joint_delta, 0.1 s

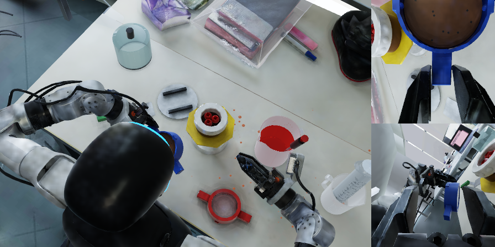R joints -16 -56 8 2 91 53 64, 244 -104 163, 23 96 18, 51 4 -86, 43. L joints -8 81 -6 -33 -7 -7 -55, 228 118 109, 28 -60 -75, -70 41 -59, 18. Camera -79 -151 927, 39 22 -89, 50 -87 0

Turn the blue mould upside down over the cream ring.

R499517480501488521500501 L569425548494663331649482
